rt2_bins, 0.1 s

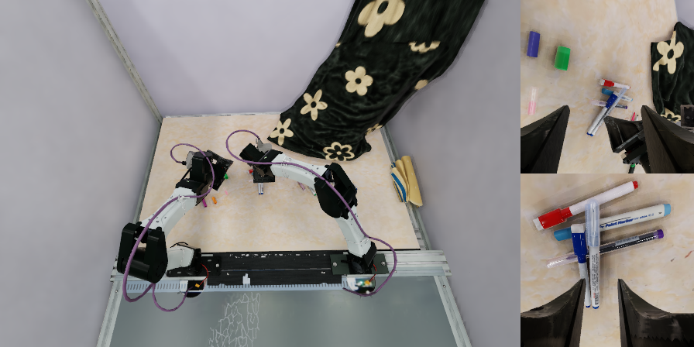R 346 38 42, 47 2 -88, 2 -100 -1, 36. L 349 193 121, 76 -12 -63, 51 -49 71, 81. Camera -159 27 963, 50 2 -87, -1 -100 -3

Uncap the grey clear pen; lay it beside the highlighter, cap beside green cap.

0 128 128 129 128 128 129 158 130 127 129 117 122 133 36
